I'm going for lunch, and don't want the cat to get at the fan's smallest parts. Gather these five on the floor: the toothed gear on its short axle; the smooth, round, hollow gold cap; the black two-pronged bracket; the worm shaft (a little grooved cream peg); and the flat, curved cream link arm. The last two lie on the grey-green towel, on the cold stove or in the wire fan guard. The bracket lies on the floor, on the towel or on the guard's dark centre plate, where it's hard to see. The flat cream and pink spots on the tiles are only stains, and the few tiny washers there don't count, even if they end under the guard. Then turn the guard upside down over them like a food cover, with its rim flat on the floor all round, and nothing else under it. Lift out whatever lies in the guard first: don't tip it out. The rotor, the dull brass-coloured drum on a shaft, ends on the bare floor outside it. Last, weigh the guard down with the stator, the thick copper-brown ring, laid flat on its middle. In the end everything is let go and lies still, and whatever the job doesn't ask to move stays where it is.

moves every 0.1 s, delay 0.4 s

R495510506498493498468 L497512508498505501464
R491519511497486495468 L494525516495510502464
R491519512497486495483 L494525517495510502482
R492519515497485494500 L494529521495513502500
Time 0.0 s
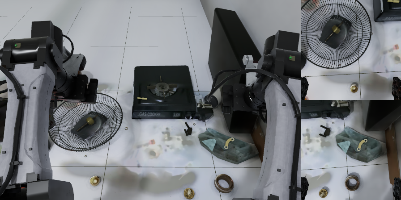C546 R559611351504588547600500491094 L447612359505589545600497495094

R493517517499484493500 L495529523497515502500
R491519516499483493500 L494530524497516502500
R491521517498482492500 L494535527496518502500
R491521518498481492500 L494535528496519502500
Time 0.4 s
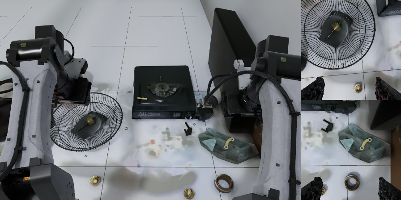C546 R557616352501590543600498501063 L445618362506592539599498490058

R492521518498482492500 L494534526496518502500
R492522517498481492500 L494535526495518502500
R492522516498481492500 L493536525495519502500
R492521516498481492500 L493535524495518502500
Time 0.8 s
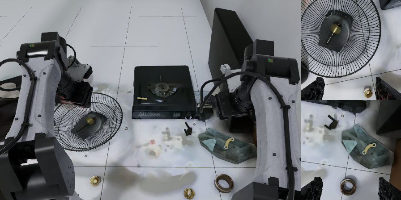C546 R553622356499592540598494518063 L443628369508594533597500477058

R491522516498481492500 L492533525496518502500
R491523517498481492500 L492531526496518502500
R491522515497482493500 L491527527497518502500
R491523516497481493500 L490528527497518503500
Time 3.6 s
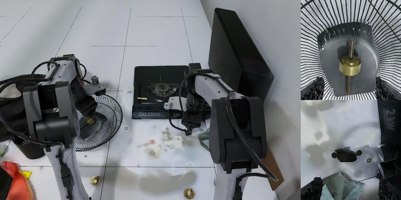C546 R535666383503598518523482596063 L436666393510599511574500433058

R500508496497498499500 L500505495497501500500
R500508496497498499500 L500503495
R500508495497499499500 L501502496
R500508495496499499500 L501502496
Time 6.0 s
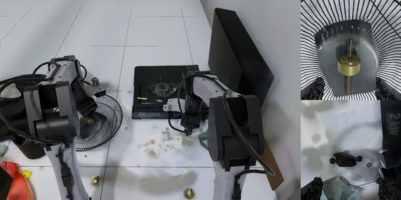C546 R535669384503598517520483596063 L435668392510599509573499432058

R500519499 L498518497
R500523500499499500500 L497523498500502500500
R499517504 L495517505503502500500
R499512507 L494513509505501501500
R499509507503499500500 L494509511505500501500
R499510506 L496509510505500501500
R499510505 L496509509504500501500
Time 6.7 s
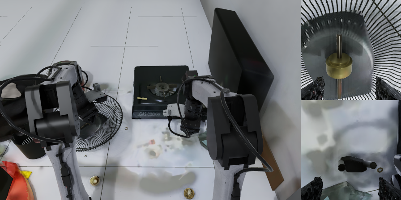C546 R535675381504599513520487597063 L436673388511599504572495431058

R499510504 L496510508504500501500
R499509505 L496509509504499501500
R499509504 L496509509504499500500
R500506504 L496506509504499500500
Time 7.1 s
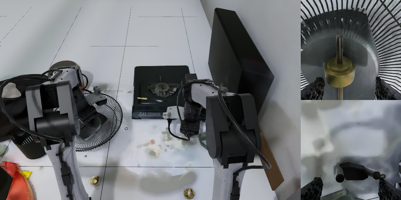C546 R535678382504599514519486597063 L436677389511599504571496430058

R500503504 L496503508504499500500
R500501504 L497501507504499500500
R500501504 L497500507504499500500
R500501503 L497500507504499500500
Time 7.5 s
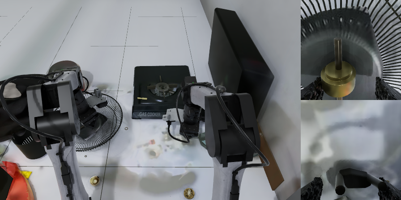C546 R535681382504599514519486597063 L436680389511599505571496430058

R500501503 L497499508504499500500
R500501503 L497499507504499500500
R500501502 L497498507503499500500
R500501502 L497498507503499500500
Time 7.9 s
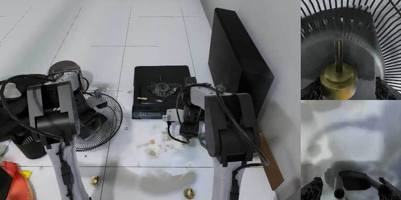C546 R535681382504599514519485597063 L435681389511599505571496430058

R500500502 L497498507503499500500
R500500502 L497498507503499500500
R500500503 L497498507503499500500
R500500502 L498498507503500500500
R500500502 L498498507503500500500
R500500502 L499498506
R500500503 L499498505
R500500502 L500497505
R500500502 L500498505
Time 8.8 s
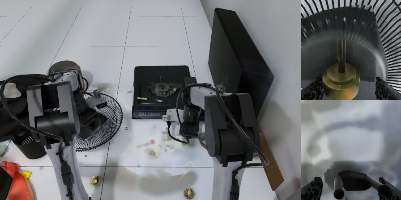C546 R535682382504599514519485597063 L435681389510599505571496430058

R500500502 L500497504
R500500502 L500497504
R500500502 L500498504
L500498504
L500497504
L500498504
L500498504
L500498504
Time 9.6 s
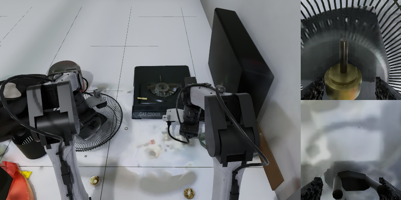C546 R535681383504599515519485597063 L435681390510599506571497430058

R500501500500500500470 L500497504502500500464
R500501500500500500470 L500498504502500500464
R500500500500500500484 L500498504502500500481
R500500500500500500489 L501498503501500500490
R500500500500500500489 L501498503501500500490
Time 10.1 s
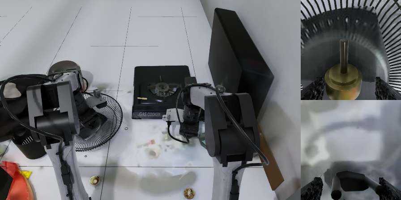C546 R535682383504599515519484597056 L435681390510599506572497430049

R500500500500500500489 L501498503501500500490
L501498503
L500498503
L500498503
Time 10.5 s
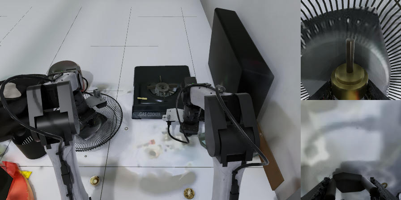C546 R535682383504599515518484597044 L435681390510599507572497430033

L500498503
L500498503
L500498503
L500498503
L500498503
L500498502
L501498502
L501498502
L501498501
L501498501
L501498501
L501498501
L501498501
L501498501
L501498501
L500498501
L500498501
L500498501
L500498501
L500498501
L500498501
L500498501
R499482499500502500490 L500480501
R498464498 L500461501
R488458493500508501490 L499451492
R478456488501514501490 L499449478499501499490
R471458480500518501490 L500451464497502499490
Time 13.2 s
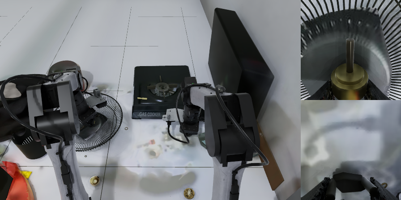C546 R535682383504599515518484597044 L434681391510599507572498430033

R468465476500520502490 L497460454497502499490
R469472477502522502490 L494472448498502499490
R470478476502524502490 L494485441497503498490
R479482480502520501490 L498495449496503498490
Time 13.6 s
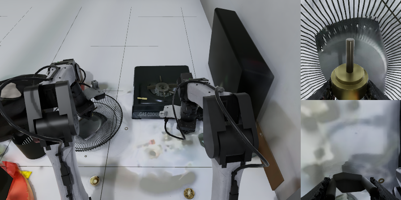C546 R530677382505599513523486596044 L434670392509599510572500430033

R480486477500520501490 L499497453497504498490
R479488475500521501490 L499498453498504498490
R475488473500522501490 L497497448499504498490
R479487477501518501490 L497495459500504499490
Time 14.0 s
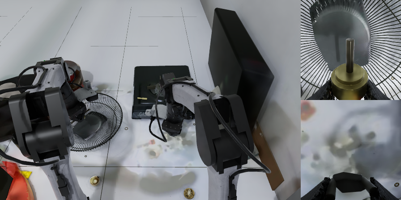C546 R518673376506599512537487592044 L430662380508599510572501431033

R479487477501519501490 L498495461501504499490
R479488477501521500490 L499498458500505498490
R475489474500522500490 L498500450500504498490
R480489478500519500490 L498499460500504498490
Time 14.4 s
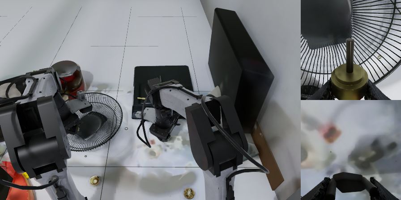C546 R509674370507599509551488585044 L427662366509599507571499430033

R480493478500520500490 L501503461500505498490
R479497479499521500490 L502509458499506497490
R475502478499523500490 L501514450499505497490
R481502482499518500490 L502509463500505498490
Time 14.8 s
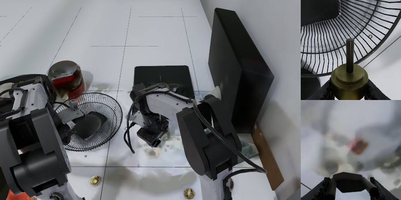C546 R500674364508599508562489577044 L424661355508599508571500430033

R488508489499514500490 L504519478501505499490
R495510495500511500490 L506529489501506499490
R497514497500508500490 L507537490501505498490
R498516497500506500490 L504533492501504498490
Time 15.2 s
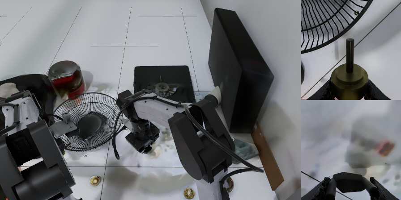C546 R491676358508599507573489567044 L421663342509599507571498429033

R498512498500505501490 L501524496502503499490
R497506499500504501490 L502521498
R497501500501503501490 L505521497
R498501499 L506521495499501497490
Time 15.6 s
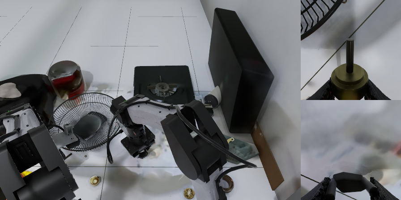C546 R489679356509599505578489561044 L422671338510599506568498427033

R498501499 L507520494499501497490
R498501498 L507517495499501497490
R498501498 L507516494499501497490
R499501498 L507516494499501497490
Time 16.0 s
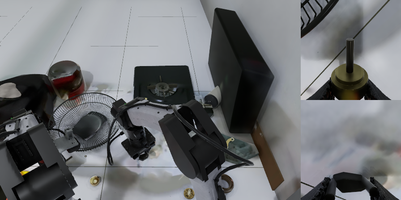C546 R489681355510599505580489560044 L421676339508599508567501426033

R499501498 L508517493499501497490
R499501498 L508514492498501496490
R499501498 L508511492498501496490
R499501498 L508509492498501497490
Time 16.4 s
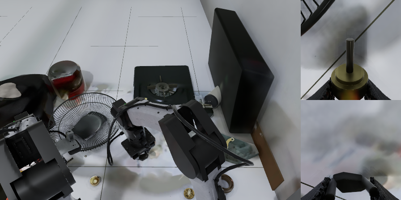C546 R489681355510599505580489559044 L420679339508599509567501426033

R499501498 L508507492499501497490
R499501498 L508507492499501497490
L509507491498501496490
L509507491498501496490
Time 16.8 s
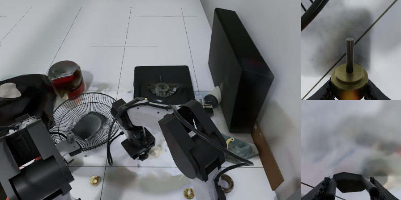C546 R489681355510599505580489559044 L420681339508599509567501426033

L509507491498501496490
L509507491498501496490
L509507491498501496490
L509507491498501496490
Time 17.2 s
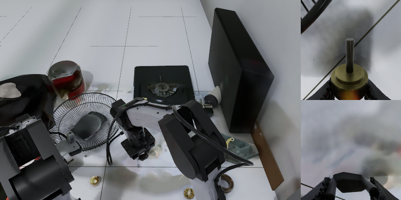C546 R489682355510599506581488558044 L420681340508599509567502426033

L509506492498501497490
L506503495
L504501497
L503500498
L503500498
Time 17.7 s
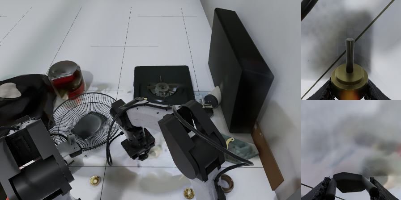C546 R489682355510599506581488558044 L421683338509599508567500426033

L503500499
L503500498
L502500499
L502500499
L502500499
L502500499
L502500499
L502500499
L502500499
L502500499
R500500499499500500516 L502500499500500499522
R500501499499500500516 L502500499500500499522
R500483500499500501512 L501483499500499500515
R500464501500501501500 L501465498
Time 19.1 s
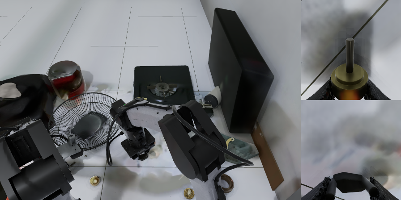C546 R489682355510599506581488558044 L422683338510599508567499425033

R503443502504508502500 L502446498497491501500
R506425504509514504500 L503434499496483503500
R522432505511517505500 L518448492494478502500
R537444506512518504500 L533468482491477500500
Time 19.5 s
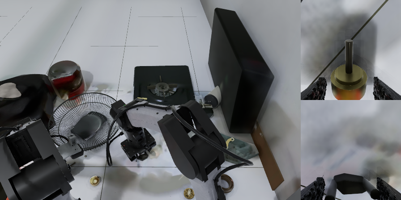C546 R489682355510599506581488558058 L423682337511599508567498425054

R546461507511517502500 L537483476489477500500
R555479508509518500500 L536494476490476502500
R553486511510517500500 L535503476489476503500
R550487514512516501500 L535507477490475503500
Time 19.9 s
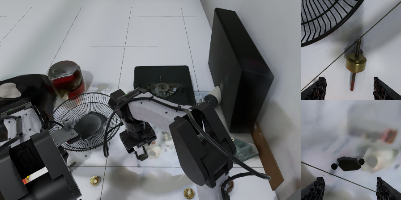C546 R489668356506599511587490548058 L424666340508599512575502433054

R547484519515515503500 L531509480491474505500
R546483521517515503500 L528512482492474506500
R546484521517515503500 L526514483493474506500
R546484521517514502500 L515518487495477507500
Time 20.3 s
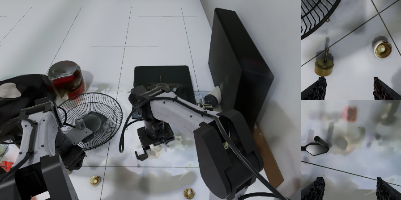C546 R505665355508599512594488532058 L438664336508599507584497446054

R547485522517514502500 L505521493497480507500
R547484522517514501500 L498523499500483507500
R547484522517514501500 L494516505502488507500
R547483522518513501500 L493508508503493507500
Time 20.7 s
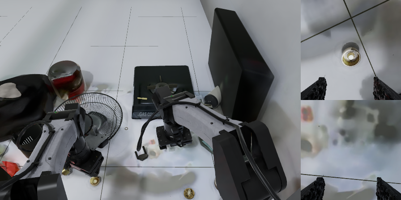C546 R519666356508598519598489514058 L451668330508600499592493461054

R547483522518512500500 L492502509503496506500
R547483522517512500500 L492501507503497506500
R546483523517511500500 L492501505502498506500
R546483522517511501500 L492501504502498506500
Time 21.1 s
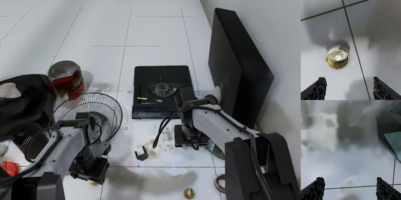C546 R534667359510596525599491495058 L453674327507600496596493474054

R544483521517511501500 L492501503501498506500
R540482521517509501500 L492501503501498506500
R534482521516507500500 L492501503501499506500
R528482520515505500500 L492501503501499506500
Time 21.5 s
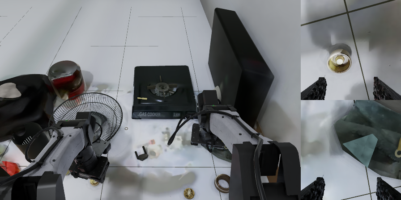C546 R549669361515594532597492478058 L453674328506600497597493476054

R522482518513503499500 L492501503501499506500
R517486516512502499500 L492501503501499506500
R514489514510501499500 L492501503501499506500
R513492513509500498500 L492501503501499505500
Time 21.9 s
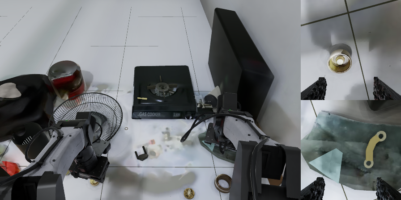C546 R561670363518591537593496464058 L453674329506600498597493476054

R512492513508500498500 L494501503501499505500
R512493513507500498500 L496501502501499503500
R512494512507500498500 L497501501
R512496511507500498500 L497501500
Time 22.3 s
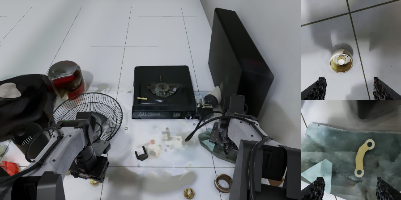C546 R565670364519589541592498460058 L453674329505600498597495476054

R511494511506499498500 L497500500
R509491511506499498500 L497500501
R508488512506498498500 L497500501
R507487511506498498500 L497500501
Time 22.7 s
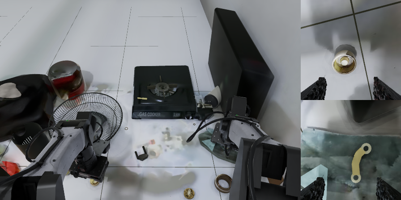C546 R567672365520588542591499458058 L452675329503600498597497477054

R507488510505498498500 L497500501
R507488510505499498500 L497500501
R507488510505499498500 L497500501
R507488510505499498500
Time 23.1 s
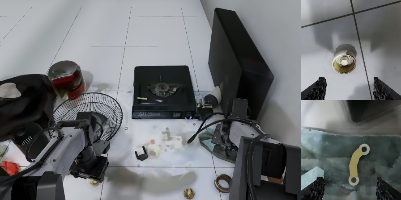C546 R568673365520588543591500458058 L452675329503600498597497477054

R507488510505499498500
R507488510505499498500
R506488510505499498500
R504489509505499499500
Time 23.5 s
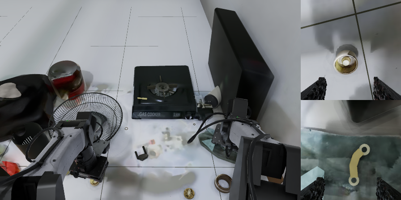C546 R568673365520588543591500458058 L452675329502600499597498477054

R503490508504499499500
R502491507503499499500
R502491506503499499500
R502491506503499499500
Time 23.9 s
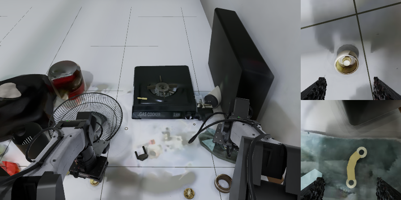C546 R569672366521588544591499458058 L452675329501600499597498477054

R502491506503500499500
R502491506503500499500
R502491506503500499500
R501491506503500499500
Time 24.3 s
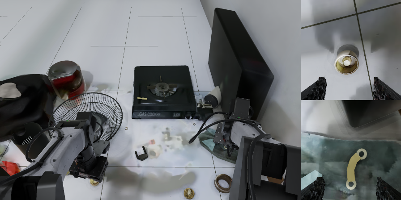C546 R569672366521587544591499459058 L452675329501600499597498477054

R502491506503500499500
R502491506503500499500
R502491506503500499500
R502491506503500499500
R502491506503500499500
R501491506503500499500
R501492505
R501494504
R501495503
R501495502
R501498503502500500477 L500502501
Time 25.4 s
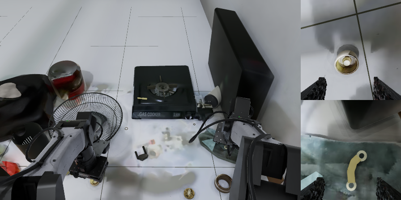C546 R569671367521587545591500459058 L452675329501600499597498477054

R501501503502499500477 L500505503
R501503502501499500488 L500506503
R501507501 L499508504
R501511499 L499510504
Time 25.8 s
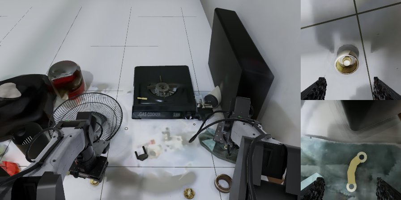C546 R569671367521587546591500459053 L452675329501600499597498477054

R500513498 L499510503
R500516496 L499510502
R499518495 L499510502
R499519493 L499510501
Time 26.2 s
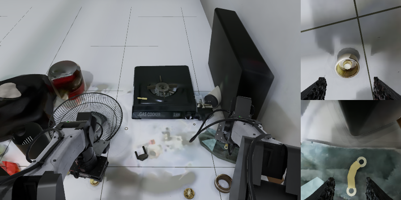C546 R570671368521585548591500459036 L451676330501600500597499477054

R498520493497499501500 L499510501
R498520493497499501500 L499510501
R498519493497499501500 L499510501
R498520493497499501500 L499510501
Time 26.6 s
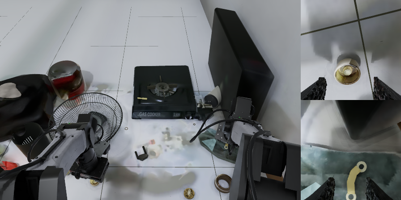C546 R571672370522585549591500460036 L452679331501600500597499477054

R498519493 L499511501
R498519492 L499510500
R498520492497499501500 L499510500
R498520492 L499510501
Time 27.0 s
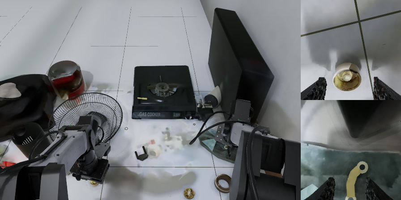C546 R571674370521585549592500460036 L452681331502600500597498477054

R498519492 L499510501
R497519492 L499511500
R497519492 L499511500
R500500500500500500500 L500500500500500500500
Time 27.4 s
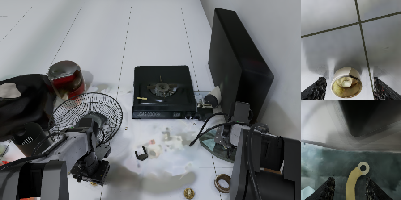C546 R571677370521584549592500461036 L452683331502600500597498477054

R500500500 L500500500
L500499500
hold
R499502497
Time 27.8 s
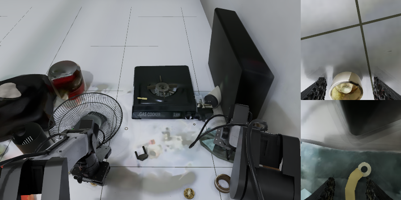C546 R571679370521584550592500461036 L452685331502600500597498477054

R498503494498500501500
R498504493
R497507492497500501500
R497510491496500501500
R497511490496500501500
R497514490496500502500
R497516490496500502500
R497518490496500501500
R497517490496500501500
R497517489496500502500
R496517488495500502500
R496517488495500502500
R496517488495500502500
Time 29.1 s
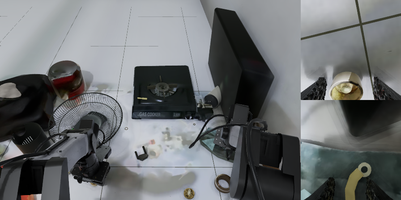C546 R571679370521584550592500461036 L452685331502600500597498477054

R496516488495500502500
R496516488495500502500
R496516488495500502500
R496517488495500502500
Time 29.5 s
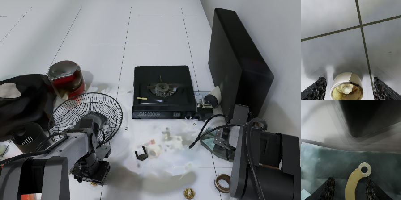C546 R571679371521584550592500461036 L452685331502600500597499477054

R496516488495500502500
R500500500500500500500
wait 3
R499501496498500500500
R498501494497500501500
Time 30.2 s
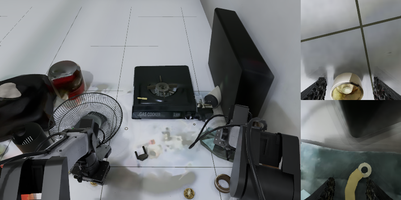C546 R571679371522583551592500461036 L452685331502600500597499477054

R497501491496500501500
R496501488495500502500
R496501488495500502500
R496501487495500502500
R496501488495500502500
R496502488495500502500
R497502488495500502500
R497502489495500502500
R496502489495500502500
R497502489495500502500
R497502489495500502500
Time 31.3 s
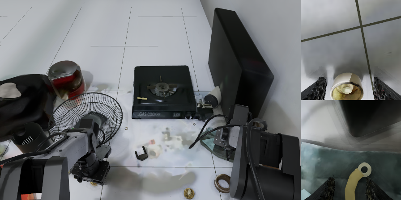C546 R571679370521584550592500461036 L452685331502600500597499477054

R497502489495500502500
R497502489495500501500
R497502489496500501500
R497502489496500501500
R497502489496500501500
R497502489495500501500
R497502489495500501500
R497502490496500501500
R497502491496500501500
R497502491496500501500
R497502491496500501500
R497502492497500501500
